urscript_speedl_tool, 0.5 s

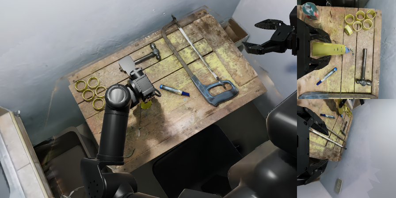R 373 755 471, -64 58 50, 62 1 78, 95. L -34 901 248, -6 99 9, 85 0 53, 52. Camera 966, 0 96 26, 100 0 0

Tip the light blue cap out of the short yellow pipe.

speedl(in_tool([0.000, 0.000, 0.000, 0.00, 0.00, 0.00]), a=5) # right
rq_move(0) # right
speedl(in_tool([-0.075, -0.001, -0.011, 0.00, 0.00, 0.00]), a=5) # left
rq_move(148) # left
